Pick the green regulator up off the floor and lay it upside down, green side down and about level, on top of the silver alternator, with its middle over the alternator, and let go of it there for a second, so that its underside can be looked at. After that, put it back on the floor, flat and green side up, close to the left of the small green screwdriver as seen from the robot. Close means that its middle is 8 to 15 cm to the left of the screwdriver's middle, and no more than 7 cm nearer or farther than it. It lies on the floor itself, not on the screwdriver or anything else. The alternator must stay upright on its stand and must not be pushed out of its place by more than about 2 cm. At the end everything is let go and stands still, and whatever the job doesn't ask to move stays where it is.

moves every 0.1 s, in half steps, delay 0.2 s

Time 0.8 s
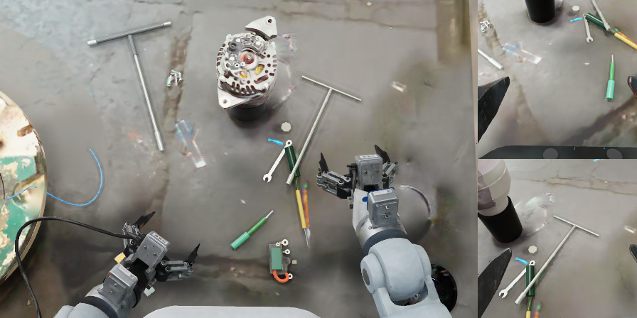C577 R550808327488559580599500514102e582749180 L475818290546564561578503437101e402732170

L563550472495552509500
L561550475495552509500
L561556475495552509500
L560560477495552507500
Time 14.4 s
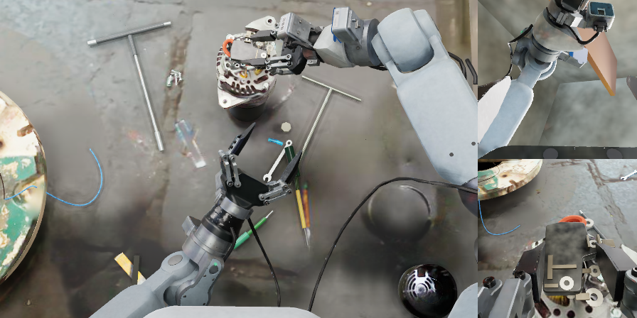C577 R501786366416552517520500598043e596735270 L519767323554468578422446532100e414759208

R500504500
R500508500
R500512502
R500514500
R500512500
R500512500
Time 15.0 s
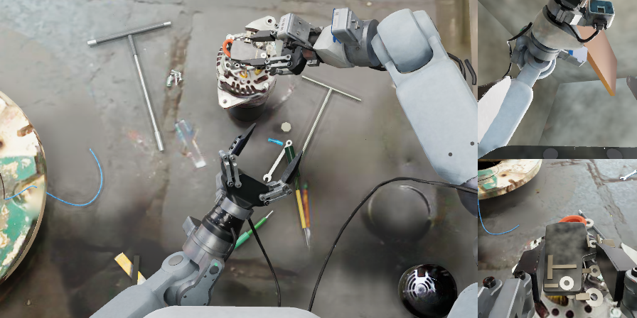C577 R501787366416552517520500598043e596736270 L519767323554468578422446532100e414759208

R500512500
R502512500
R502514500
R500500500
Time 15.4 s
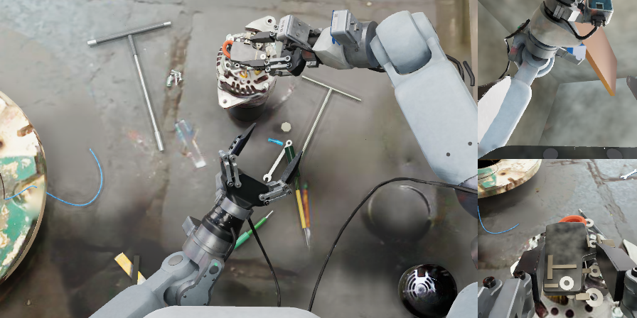C577 R501789366416552517520500598043e595736270 L519767323554468578422446532100e414759208

R500500500500500500490
hold
hold
hold
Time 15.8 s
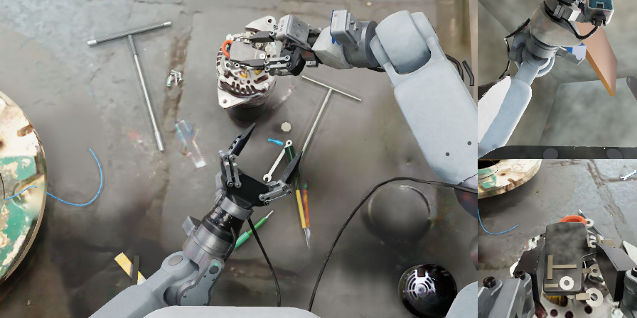C577 R501789366416552517520499598043e595736270 L519767323554468578422446532100e414759208

hold
R500502500500500500538
R500502500500500500538
R500502500500500500533
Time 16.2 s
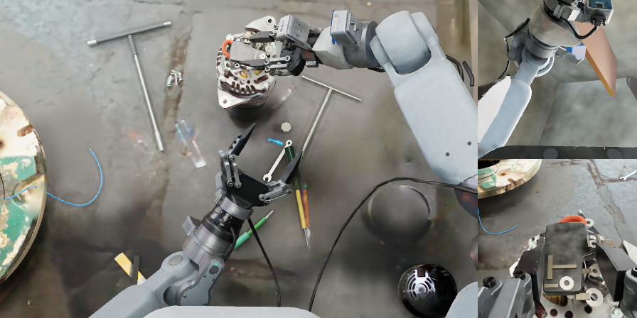C577 R501789366416552517520499598044e595736270 L519767323554468578422446532100e414759208

R500500500500500500515
hold
hold
hold
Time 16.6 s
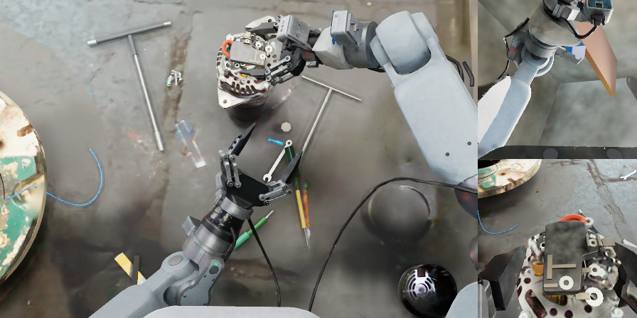C577 R501789366416552517520499598079e595736270 L519767323554468578422446532100e414759208

hold
R508496497
R516490496
R528482495
R534476494
R536476494
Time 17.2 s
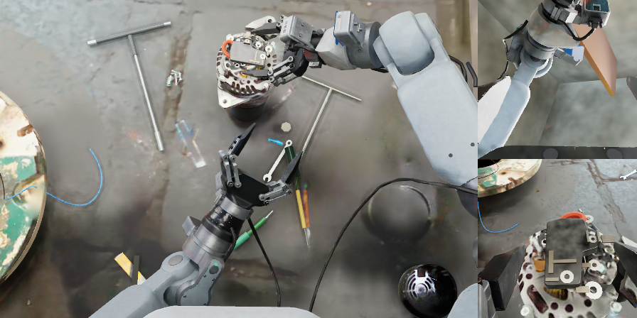C577 R504787366416552517519499598079e597735269 L519767323554468578422446532100e414759208

R534476494
R530478494
R526480495
R518486496
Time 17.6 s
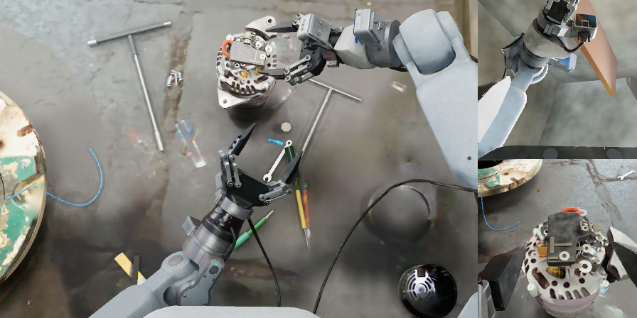C577 R510784365416552517520499598079e601734267 L519767323554468578422446532100e414759208

R514490496
R508494497
R504496500
hold
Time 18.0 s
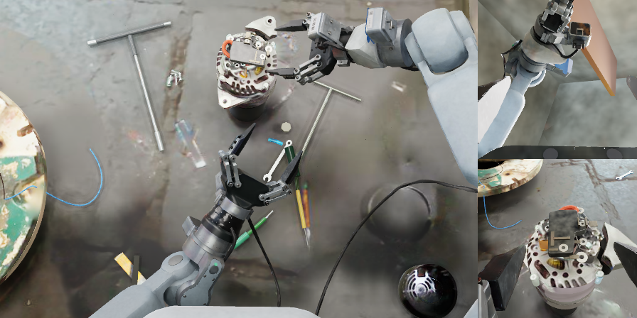C577 R513782364416552517520499598079e603732266 L519767323554468578422446532100e414759208

hold
R486504502
R474510503
R459522507
R453530510
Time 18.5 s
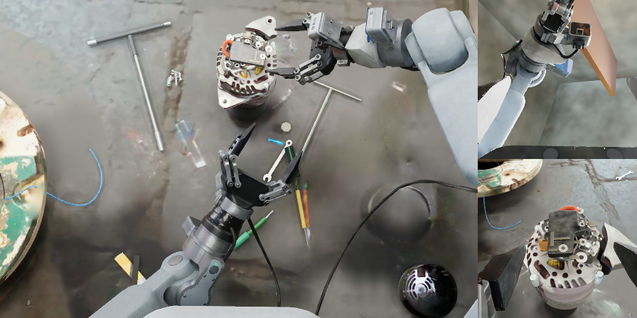C577 R512782364416552517520499598079e602733267 L519767323554468578422446532100e414759208

R459528509
R469520508
R481516506
R484510504
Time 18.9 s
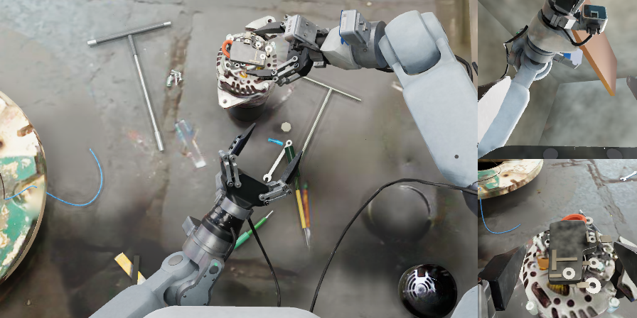C577 R503787365416551517519500598079e597735269 L519767323554468578422446532100e414759208

R494506503
hold
hold
hold
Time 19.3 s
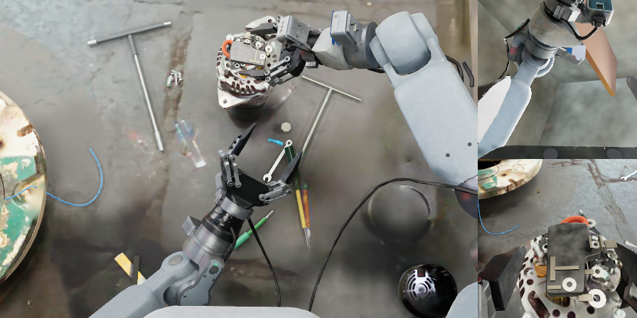C577 R501788366416552517519500598079e595736270 L519767323554468578422446532100e414759208

hold
R500500502500500498460
R500500502500500498460
R500500500500500500460
R500500498500500500460
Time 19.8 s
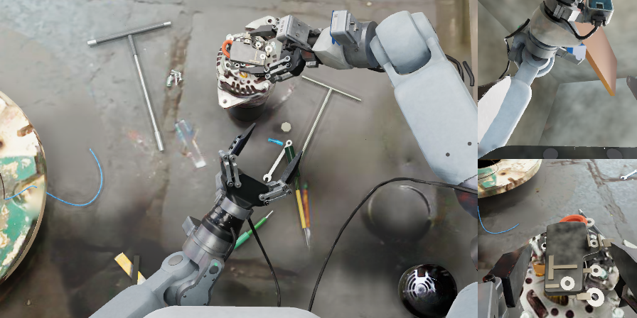C577 R501789366416552517519499598060e595736270 L519767323554468578422446532100e414759208

R500500500500500500460
R500500500500500500460
R500500500500500500460
hold
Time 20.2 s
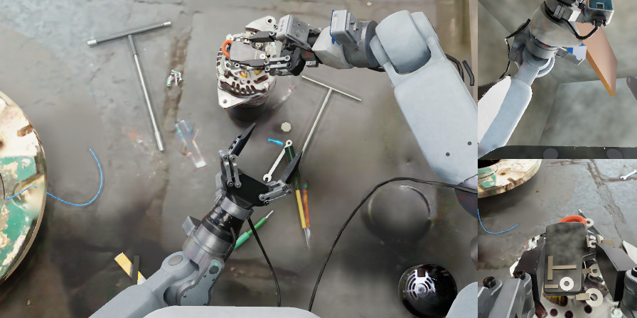C577 R501788366416552517519499598043e595736270 L519767323554468578422446532100e414759208

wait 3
R503482496498500502490
R507464491
R519442474494502517490
R527430456490502531490
R545440438485504540490
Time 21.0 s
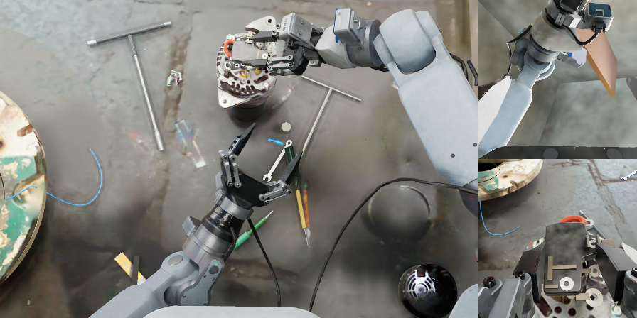C577 R502784365415550516520502598043e597736268 L519767323554468578422446532100e414759208

R550440428483504546490
R550452415481504547490
R546456410481504547490
R534470411483504540490
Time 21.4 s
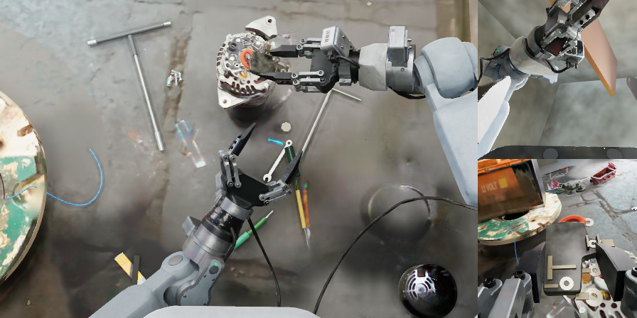C577 R511771352404524514519519596043e604738255 L519767323554468578422446532100e414759208

R527482418486504534490
R512492430491502523490
R503500441496500515490
R493502455499500506490
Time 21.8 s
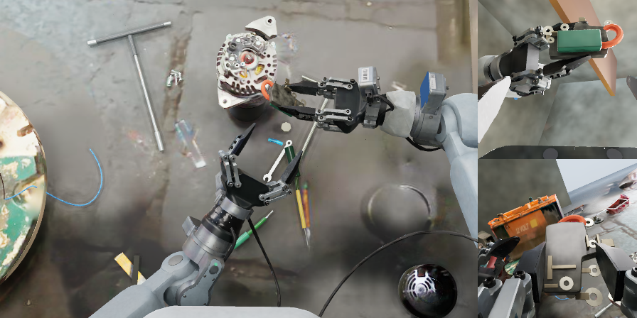C577 R517765334401498516514535592043e609742238 L519767323554468578422446532100e414759208

R488508465
R487506475
R490504483e509492495
R495502493e510490501
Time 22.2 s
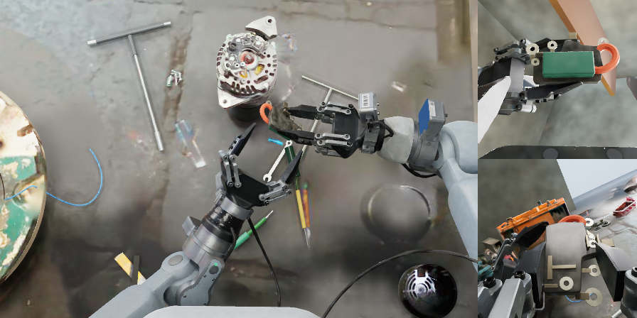C577 R515767326401495516513537592043e610742232 L519767323554468578422446532100e414759208

R498500496
R498496500
R500496500
R500496500
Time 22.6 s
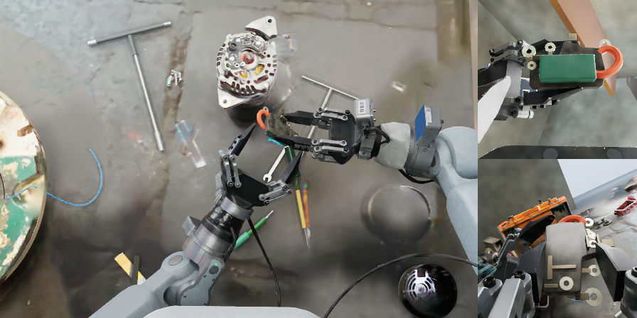C577 R515768325401495516513536592043e611741231 L519767323554468578422446532100e414759208

hold
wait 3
L500500500500500500460
L500500500500500500460
L500500500500500500460
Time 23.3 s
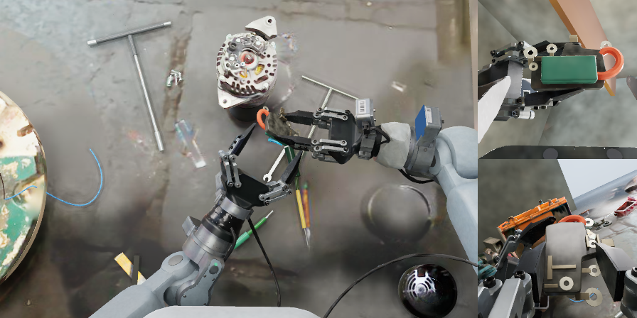C577 R515767325401495516513536592043e611741231 L519767323554468578422446532096e414759208

L500500500500502502460
L500500500500502500460
L500500500500500500460
hold
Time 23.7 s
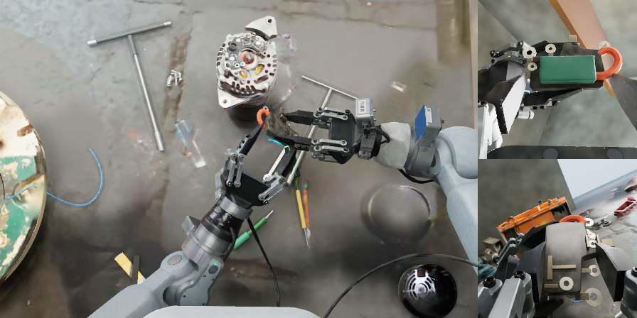C577 R515767325401495516514536592043e611741231 L518767323555468577423446532074e414759208

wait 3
R500500500500500502538
R500500500500500502538
R500500502500500500533
R502502502500500498515
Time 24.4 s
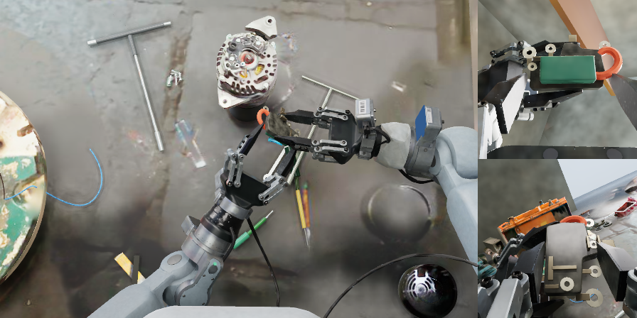C577 R515767325401495516513536592055e611741231 L518767323555468577423446532074e414759208

hold
hold
hold
hold
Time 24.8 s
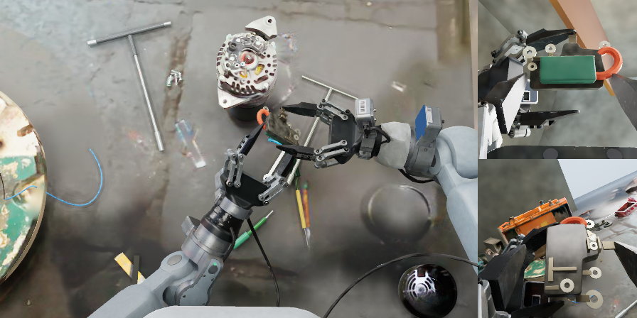C577 R515767325401495516513536592079e611741231 L518767323555468577423446532074e413759208

L479504494
L461508491
L440522483505502509490
L435530480510506519490
L439540477518510534490
L447544476524514546490
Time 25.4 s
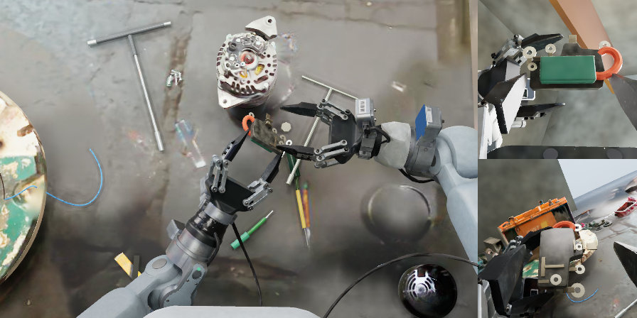C577 R515767325401495516513536592079e611741231 L509770320558469575427440532074e405755208

L453546479526514549490
L456542483526514549490
Re509490507 L462542482526514549490e439456531
Re509490507 L466542484526514549490e443456529
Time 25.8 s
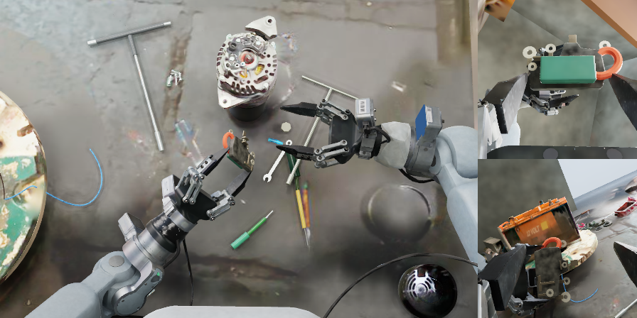C577 R515767325401495516513536592079e611741232 L501779315573477565451417527074e393748210

L472538481528516547490
L473540479526516547490
L474544481526514547490
L476542481526514547490
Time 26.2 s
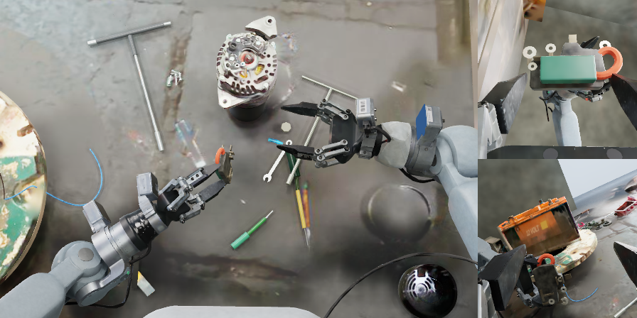C577 R515767325401495516513536592079e612740232 L494790310585497552490401510074e382739215

L478542483526516547490
L478542483526516547490
L480544482526516547490e480472502
L482544480526516547490e482476500
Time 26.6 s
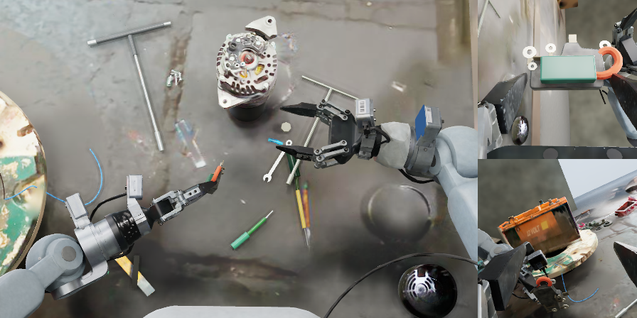C577 R515767325401495516513536592079e612740232 L490799307588516545521403493074e376732217

Re507492505 L480544484528514545490
Re509490507 L480546484526514545490
L483550480524514548490
L486548482526516547490
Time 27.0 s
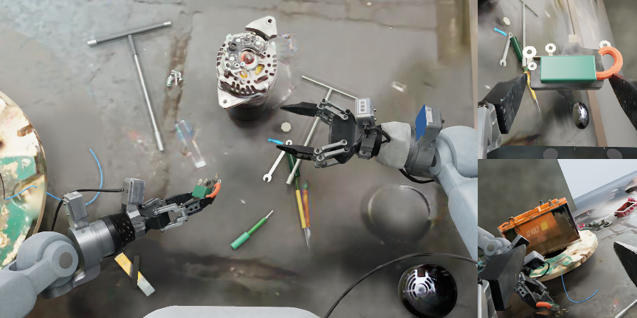C577 R515767325401495516513536592079e613739233 L485812302582541541555422469074e372727218

L488552481526516545490
L488556483526516545490
L488562483526516545490
L492566481526516545490
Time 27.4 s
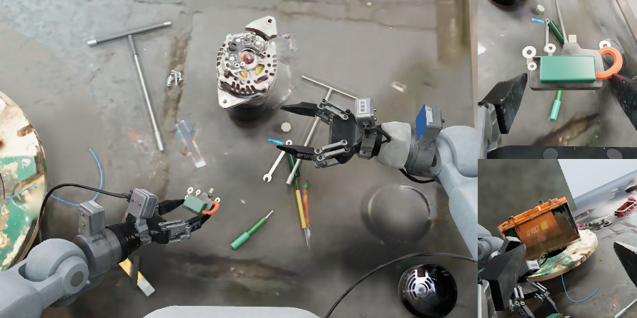C577 R515767325401495516513536592079e613739233 L481822300570558542571449452074e372726219

L492578481524514546490e529540489
L494586481524514546490e539550487
L492594483516510534490
L492598483509506523490
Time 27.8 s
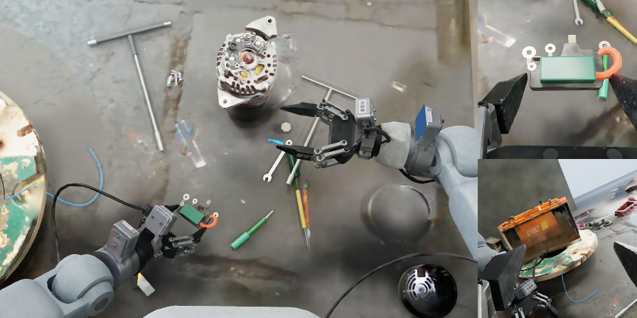C577 R515767325401495516513536592079e613739233 L478837297552571548576486437074e376732219

L489588495505502511490
Re507492505 L494576497
Re507490507 L492558499
L492544501
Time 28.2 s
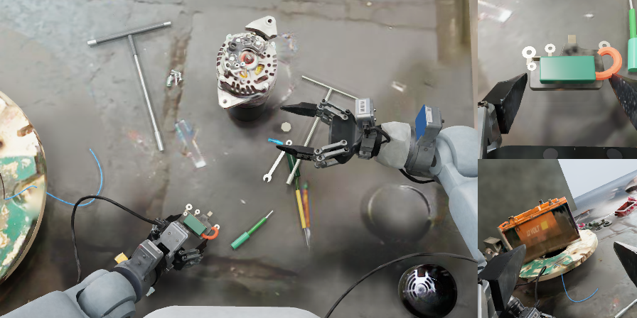C577 R515767325401495516513536592079e613738233 L478854295545573551575501434074e384741218

L496522502
L496508500
hold
hold
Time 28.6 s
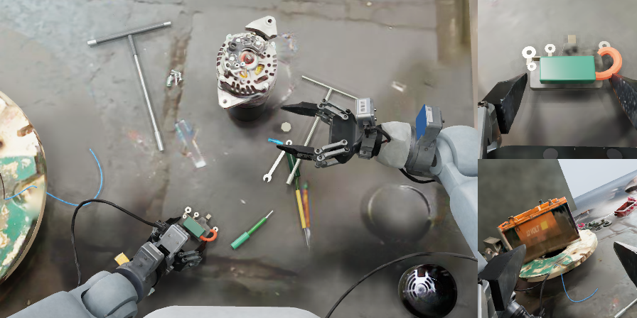C577 R515767325401495516513536592079e614737234 L477861295544574551575501434074e387744219

hold
hold
hold
L500504502
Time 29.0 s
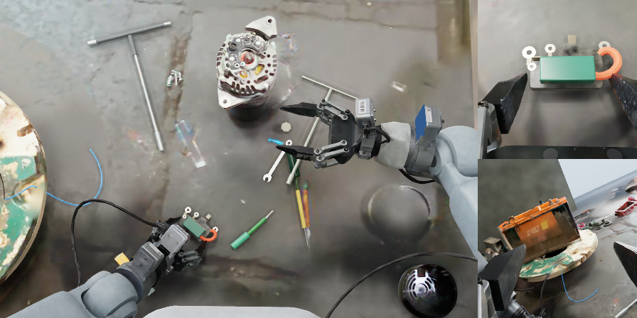C577 R515767325401495516513536592079e614737234 L477861295544574551575501434074e387744219

L500508500
L500512500
L500512498
L500512500
L500512500
L500512500
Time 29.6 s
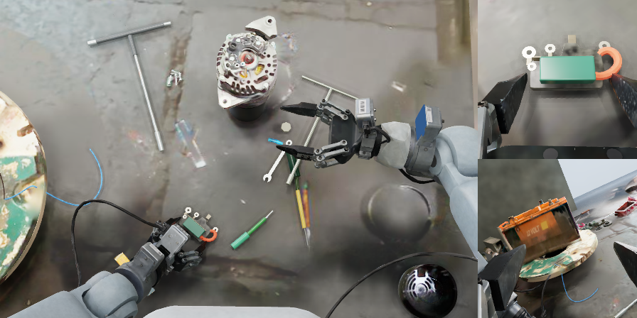C577 R515767325401495516513536592079e614737234 L477863295544574551575501434074e388745219

L500500500
L500500500
hold
hold
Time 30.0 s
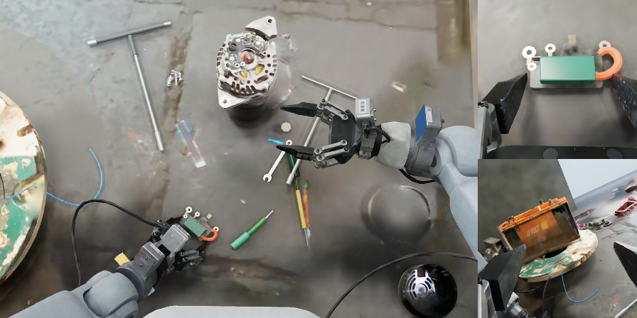C577 R515767325401495516513536592079e614737234 L477864295544574551575501434074e389746219

hold
L498502500500500500522
L500502500500500500522
L500500500500500500519
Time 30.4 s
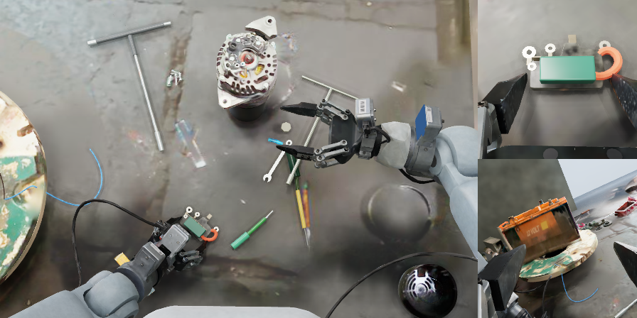C577 R515767325401495516513536592079e614737234 L477864295544574551575501434074e389746219

L500500500500500500506
hold
hold
hold
